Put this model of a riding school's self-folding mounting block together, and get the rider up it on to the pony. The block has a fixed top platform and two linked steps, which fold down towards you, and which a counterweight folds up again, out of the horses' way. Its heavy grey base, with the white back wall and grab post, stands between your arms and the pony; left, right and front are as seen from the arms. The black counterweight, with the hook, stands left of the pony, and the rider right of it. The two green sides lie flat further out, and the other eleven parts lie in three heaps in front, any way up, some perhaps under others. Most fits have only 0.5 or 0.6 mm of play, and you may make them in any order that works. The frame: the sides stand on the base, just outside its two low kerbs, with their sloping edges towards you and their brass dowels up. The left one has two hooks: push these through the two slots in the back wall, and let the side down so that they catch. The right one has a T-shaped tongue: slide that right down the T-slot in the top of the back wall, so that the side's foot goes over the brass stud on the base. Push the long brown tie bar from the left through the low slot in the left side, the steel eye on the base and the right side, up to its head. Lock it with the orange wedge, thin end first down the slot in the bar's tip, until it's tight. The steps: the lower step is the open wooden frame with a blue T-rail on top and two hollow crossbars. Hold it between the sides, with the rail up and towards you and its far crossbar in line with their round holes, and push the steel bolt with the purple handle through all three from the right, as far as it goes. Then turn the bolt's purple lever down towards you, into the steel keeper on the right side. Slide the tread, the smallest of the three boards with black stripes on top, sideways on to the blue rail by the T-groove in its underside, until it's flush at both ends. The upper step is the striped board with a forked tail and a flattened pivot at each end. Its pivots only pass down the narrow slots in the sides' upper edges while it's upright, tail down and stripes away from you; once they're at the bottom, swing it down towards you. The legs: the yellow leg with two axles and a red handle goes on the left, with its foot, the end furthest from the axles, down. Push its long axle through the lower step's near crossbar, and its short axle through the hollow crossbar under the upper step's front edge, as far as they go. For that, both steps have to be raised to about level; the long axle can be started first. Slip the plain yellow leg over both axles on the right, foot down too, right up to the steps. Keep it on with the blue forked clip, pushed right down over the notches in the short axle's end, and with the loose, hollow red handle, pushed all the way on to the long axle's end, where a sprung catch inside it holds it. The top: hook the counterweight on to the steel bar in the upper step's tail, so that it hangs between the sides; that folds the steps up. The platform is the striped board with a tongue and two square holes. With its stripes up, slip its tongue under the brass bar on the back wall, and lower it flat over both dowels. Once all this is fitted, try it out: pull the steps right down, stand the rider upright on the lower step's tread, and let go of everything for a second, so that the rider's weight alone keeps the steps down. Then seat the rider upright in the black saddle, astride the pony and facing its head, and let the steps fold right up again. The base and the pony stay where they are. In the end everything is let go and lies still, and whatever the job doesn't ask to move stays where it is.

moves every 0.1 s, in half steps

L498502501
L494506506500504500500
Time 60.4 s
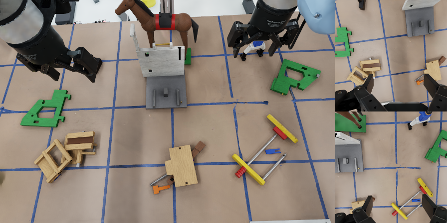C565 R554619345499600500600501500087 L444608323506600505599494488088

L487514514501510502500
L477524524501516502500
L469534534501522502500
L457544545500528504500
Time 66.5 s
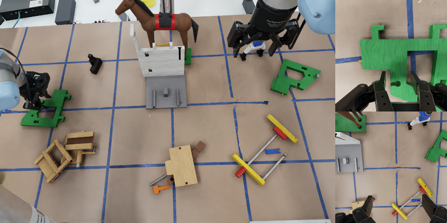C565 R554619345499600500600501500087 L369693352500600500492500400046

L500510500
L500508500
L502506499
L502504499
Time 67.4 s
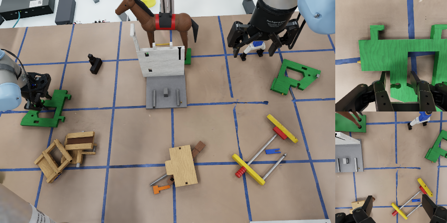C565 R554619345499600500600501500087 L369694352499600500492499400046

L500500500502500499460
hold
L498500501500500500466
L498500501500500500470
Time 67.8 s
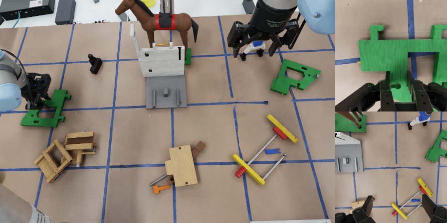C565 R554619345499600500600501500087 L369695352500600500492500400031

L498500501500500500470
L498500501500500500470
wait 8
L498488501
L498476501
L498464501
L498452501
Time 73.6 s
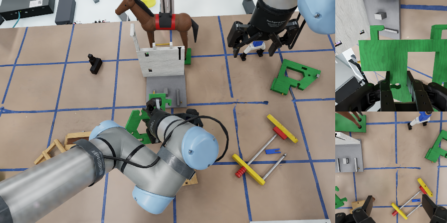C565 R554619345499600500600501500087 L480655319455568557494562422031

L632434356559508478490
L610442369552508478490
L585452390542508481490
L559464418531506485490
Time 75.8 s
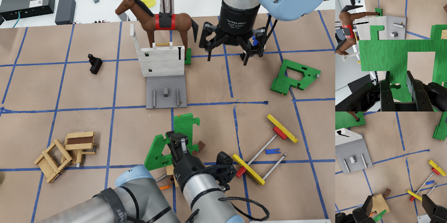C565 R535620340501599487597495476087 L498646298465554577499582443031

R352500434475556480500
R350500426476556474500
R353500418477556472500
R357500413480554468500
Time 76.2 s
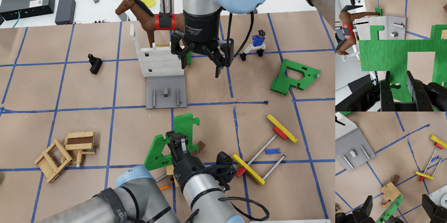C565 R517620332506597476588483455087 L498646298465554577499582443031

R365500411481552467500
R375500410483548466500
R386500413488544466500
R401498418488540467500
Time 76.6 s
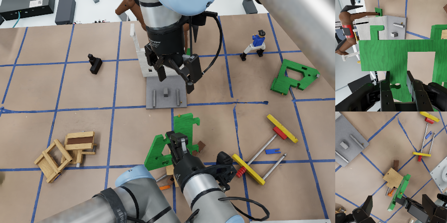C565 R502620321514593467573468440087 L498646298465554577499582443031

R417498427492534470500
R434498441495528475500
R452500456496520481500
R470500471498512488500
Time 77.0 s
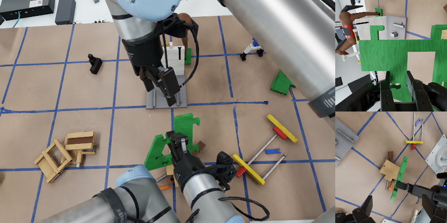C565 R493620314519591462561459433087 L498646298465554577499582443031

R483500482499506494500
R491500492
R495500496
hold
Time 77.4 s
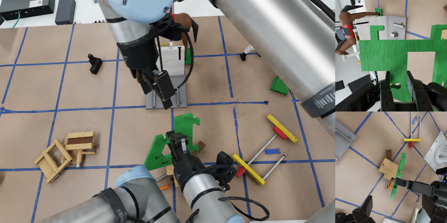C565 R492620312521590462559457432087 L498646298465554577499582443031

hold
R495510491500504496500
R484532472498512488500
R471562450498522476500
R464590428498532464500
R463600418498534460500
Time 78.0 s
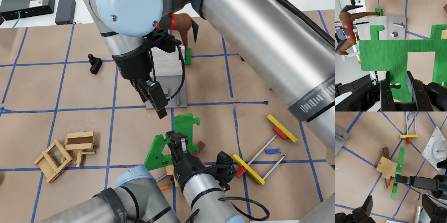C565 R489625307525588459550452428087 L498646298465554577499582443031

R468590426500530463500
R478566446500522472500
R488542466500512484500
R494522481501506490500
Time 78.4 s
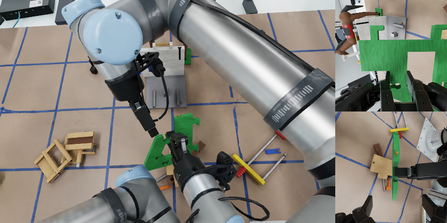C565 R486634300531584456536447423087 L498646298465554577499582443031

R497512490
R500506496
R499504498
hold
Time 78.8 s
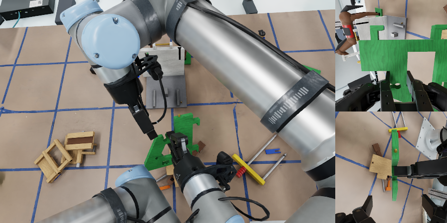C565 R486635299532584456535447423087 L498646298465554577499582443031

hold
hold
hold
R503508498500500500460
R506516494500502500460
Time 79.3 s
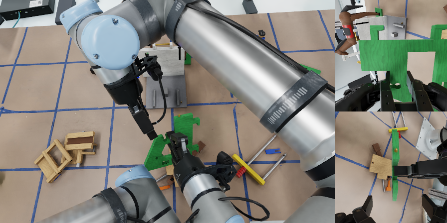C565 R486635299532584456535447423087 L498646298465554577499582443031

R508520491498502501460
R510522490
R508518491501502502460
R508516491501500502472
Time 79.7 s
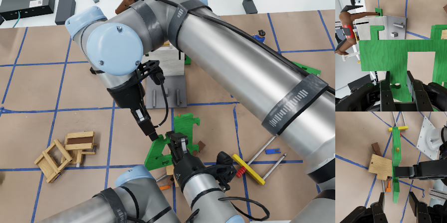C565 R487638298532584456534446423047 L498646298465554577499582443031

R508514491501500502481
R507514492501500502481
R507512492501500502495
R508512493
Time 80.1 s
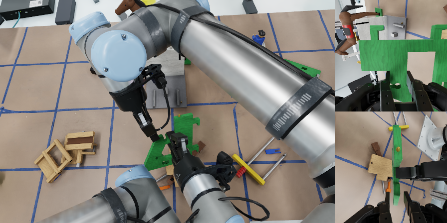C565 R487641297532584456535447423028 L498646298465554577499582443031

R506510494
R506510494
R506508494
R504506495
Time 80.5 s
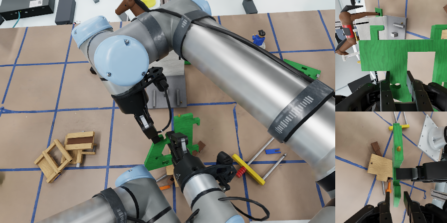C565 R488642296532584456535447423027 L498646298465554577499582443031

R504506495
R503504498
R503502498
R503502498
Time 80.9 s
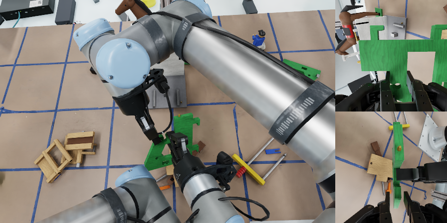C565 R488643296532584456535447423027 L498646298465554577499582443031

R503502498
R502502496
R502504496
R502504496
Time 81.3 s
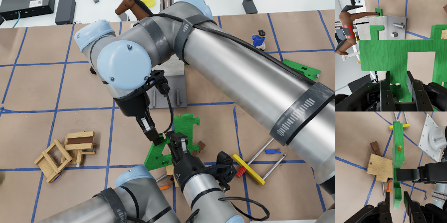C565 R489644295532584456535447423027 L498646298465554577499582443031

R502504496
R502504496
R502504496
R503502498
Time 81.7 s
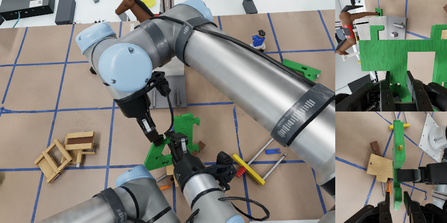C565 R489645295532584456535447423027 L498646298465554577499582443031

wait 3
R502496499
R500496500
hold
hold
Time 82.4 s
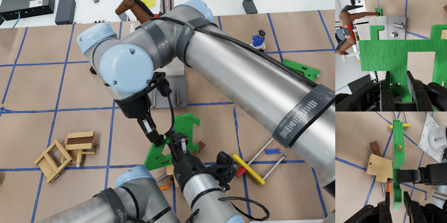C565 R489645294532584456535447423027 L498646298465554577499582443031

R500498500500500500472
R500498500500500500472
R500498500500500500472
hold
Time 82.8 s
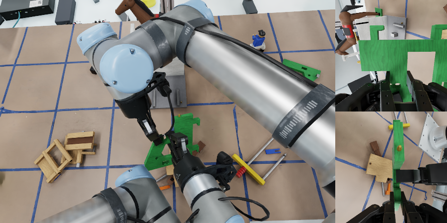C565 R489645294532584456535447423013 L498646298465554577499582443031

R500498500500500500486
R500498500500500500486
R500498500500500500486
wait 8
L500500500500500500514
L500500500500500500509
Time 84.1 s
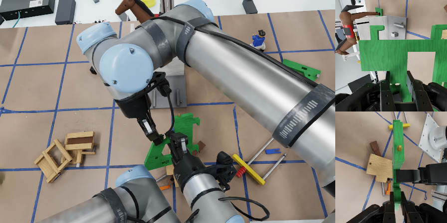C565 R489645294532584456535447423013 L498646298465553577499582443030

L500500500500500500509
L500500500500500500509
L500502500500500500507
hold
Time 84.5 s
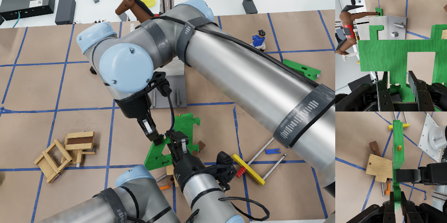C565 R489644294532584456535447423013 L498646298465553577499582443039

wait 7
L504492491
L510486481
L511484478
L515476473
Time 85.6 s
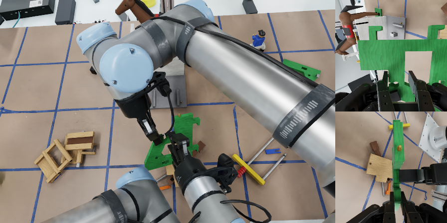C565 R489645294531584456535447423013 L499646296465553577499582443039

L516474471
L517470465
L515472469
L515474469
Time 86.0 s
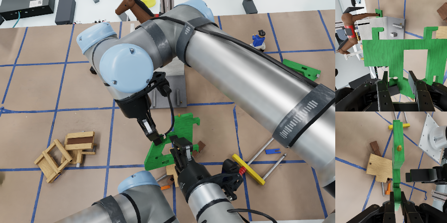C565 R489645294532584456535447423013 L500643293465553577499582443039

L514474472
L511480478
L508484486
L507488492
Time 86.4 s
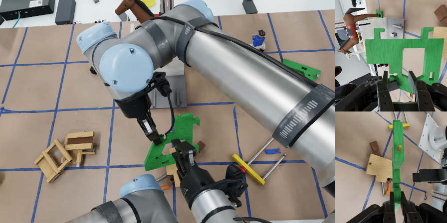C565 R489645294532584456535447423013 L502641290465553577499582443039

L504492495
L503494498
L502494499
L500496500
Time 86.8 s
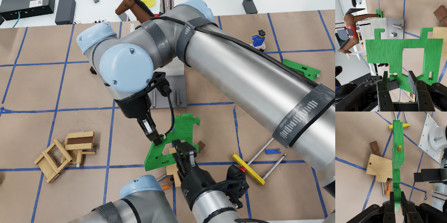C565 R489645294532584456535447423013 L502640289465553577499582443039

L500496500
L500496500
L500496500
L500496500
L500496500
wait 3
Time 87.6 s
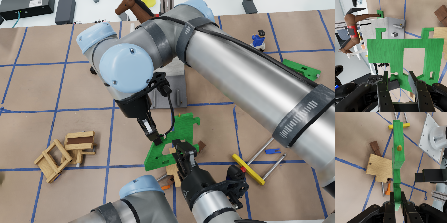C565 R489645294532584456535447423013 L502640289465553577499582443039

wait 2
R498502505501496502490 L492504493
R497504511504494502490 L483508487
R495506516505490504490 L475512480
R496506521506486503490 L468516477
R495506516505488504490 L473514481
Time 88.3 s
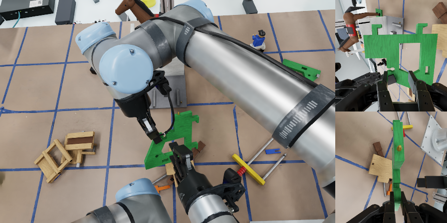C565 R489645296532585459538448423013 L499641287465553577499582443039

R495506516506488503490 L470512480499500498500
R495506519506486503490 L469512481498502497500
R494506522506486503490 L465512478
R495506524506484503490 L461514476497504495500
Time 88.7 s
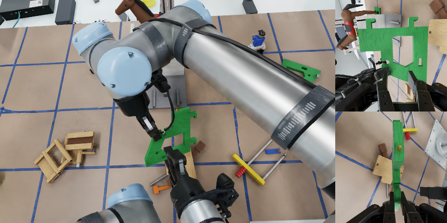C565 R489645298533587463543451424013 L496642285466554577500582443039

R493508525507484505490 L459514477497504495500
R491508526507482505490 L458516475497504495500
R493506525507484505490 L462514478497504495500
R493506525507484505490 L460516486497506495500
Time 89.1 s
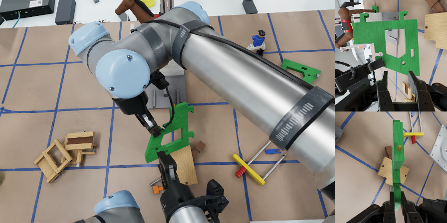C565 R488646301533589467549454426013 L491644282469555577501581442039

R495508524507484505490 L459516496496508493500
R495508524507484505490 L458518503495508491500
R493506525507484505490 L457518508495510491500
R493506525507484505490 L456518511494510490500
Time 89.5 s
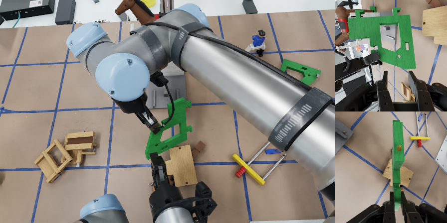C565 R487647304533590472555457428013 L486645282473558577501580440039

R493504525507484505490 L455518514496510489500
R493504525507484505490 L455518514496510489500
R495504519505486504490 L463516512497508490500
R495502519505486504490 L466516517495508491500
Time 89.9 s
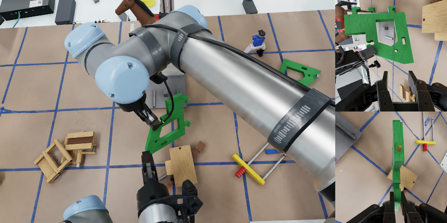C565 R486648307533591477560460430013 L481647284479560577503579439039

R495502519505486504490 L468516520495508491500
R494504522506486503490 L469518527495508491500
R493504525507484505490 L468518529495510491500
R493504525507484505490 L468518532497510490500
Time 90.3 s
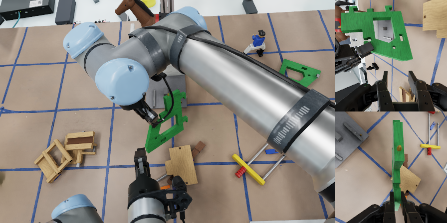C565 R486648310533592481564463433013 L477649287484562576504578437039

R493504525507484505490 L468518532497510490500
R493504525507484505490 L468518532497510490500
R494502522506486503490 L471516530497508490500
R494502522506486503490 L472516532495508491500
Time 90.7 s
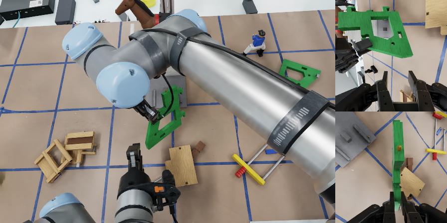C565 R485648313532594485569466436013 L474651291489564576504577436039

R494504522507486505490 L475518533495508491500
R495504524507486505490 L474518535495508491500
R493504525507484505490 L474518535495510491500
R493504525507484505490 L475518537497510490500
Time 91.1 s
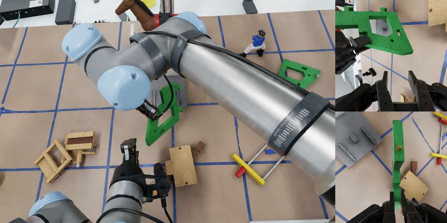C565 R484649315531594490573469440013 L471653295494566575505575434039

R493504525507484505490 L475518537497510490500
R493504525507484505490 L475518537497510490500
R494504522506486503490 L476518534495508491500
R494504522506486503490 L478518535495508491500
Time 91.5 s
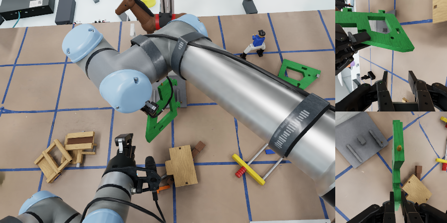C565 R484650318530595495578472444013 L468655299500567574506574433039

R494504522506486503490 L478518535495508491500
R494504522507486505490 L478518538495508491500
R493506525507484505490 L479518540497508490500
R493504525507484505490 L479518540497510490500
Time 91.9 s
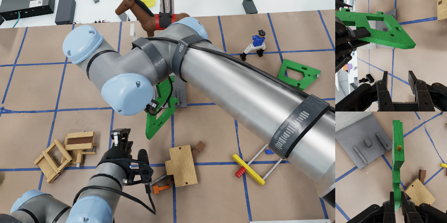C565 R483650321529596499581475448013 L465657304505568573506573432039

R493504525507484505490 L479518540497510490500
R494504526507484505490 L479518540495510491500
R495504524506486506490 L479516537495508491500
R495506524506486506490 L480516539495508491500
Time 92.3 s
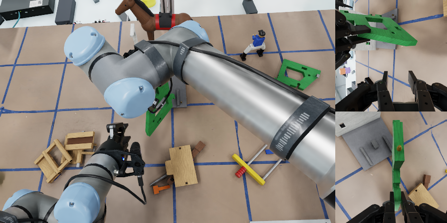C565 R482651324526596503585478452013 L463659309510569572506571430039

R495506524507486505490 L482516538495508491500
R495506524507486505490 L481516540497508490500
R495506524507486505490 L481516540497510490500
R495506524507484505490 L482516542497510490500
